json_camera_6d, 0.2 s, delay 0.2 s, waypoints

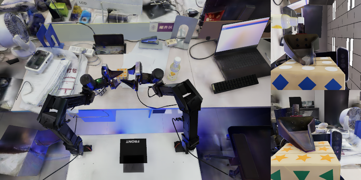R -66 -77 878, -99 -10 -10, 4 -87 49, 57. L -73 -78 877, 93 -35 8, -11 -50 -86, 57. Camera 951, -2 -48 -88
{"right": {"position": [-0.066, -0.077, 0.878], "rotation": [0.134, -0.485, -0.864, 0.037, -0.869, 0.493], "gripper": 0.057}, "left": {"position": [-0.073, -0.078, 0.877], "rotation": [-0.340, -0.796, 0.502, -0.113, -0.495, -0.861], "gripper": 0.057}}

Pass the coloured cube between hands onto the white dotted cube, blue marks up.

{"right": {"position": [-0.067, -0.076, 0.878], "rotation": [0.138, -0.485, -0.864, 0.036, -0.869, 0.493], "gripper": 0.024}, "left": {"position": [-0.073, -0.078, 0.876], "rotation": [-0.349, -0.792, 0.501, -0.110, -0.496, -0.861], "gripper": 0.016}}
